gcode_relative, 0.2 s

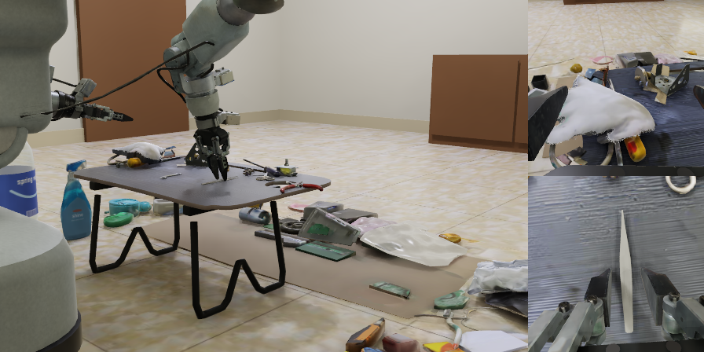R 474 -101 14, 26 -2 -97, -5 -100 0, 28. L 428 219 133, 96 -13 -24, -13 -99 0, 101. Camera -505 -1156 295, 72 67 -19, 68 -73 0

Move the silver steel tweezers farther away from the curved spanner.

T1 G91 G1 X0.3 Y0.0 Z-1.0 A0.0 B0.0 C0.0 S23.9
